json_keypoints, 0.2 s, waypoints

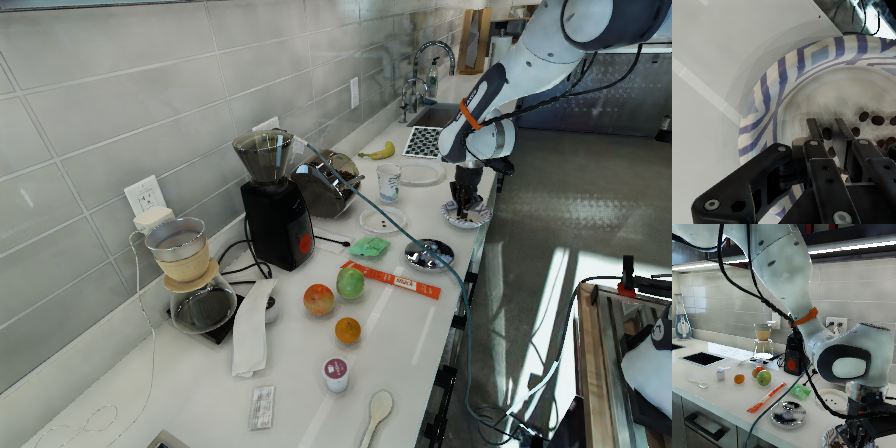R 423 -429 15, 1 0 -100, -71 71 -1, 16. Camera 303 535 593, 43 -72 -54, -88 -47 -7
{"arm": {"points": [421.9, -428.7, 135.3, 435.5, -441.8, 15.4, 410.1, -416.5, 15.1]}}

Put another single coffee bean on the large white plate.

{"arm": {"points": [421.9, -428.7, 135.2, 429.9, -436.3, 15.3, 415.6, -422.0, 15.2]}}
